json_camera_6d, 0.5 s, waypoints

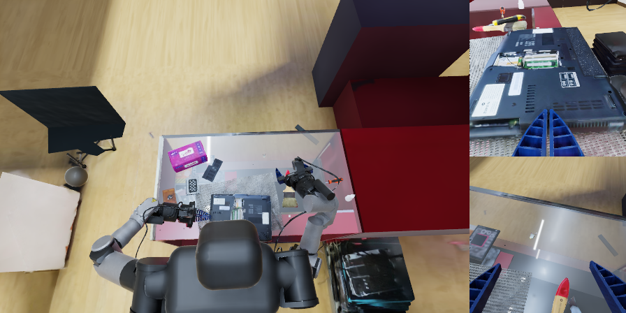R 253 51 1183, -27 -47 84, 94 -31 13, 102. L -130 297 1220, 94 19 28, -7 92 -38, 3. Camera 1287, -1 -38 -92
{"right": {"position": [0.253, 0.051, 1.183], "rotation": [-0.199, -0.827, -0.526, 0.942, -0.309, 0.130], "gripper": 0.102}, "left": {"position": [-0.130, 0.297, 1.220], "rotation": [0.328, -0.342, -0.881, -0.075, 0.920, -0.385], "gripper": 0.003}}

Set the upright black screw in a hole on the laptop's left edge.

{"right": {"position": [0.253, 0.051, 1.183], "rotation": [-0.199, -0.827, -0.526, 0.942, -0.309, 0.130], "gripper": 0.102}, "left": {"position": [-0.130, 0.299, 1.224], "rotation": [0.329, -0.341, -0.881, -0.074, 0.920, -0.385], "gripper": 0.000}}
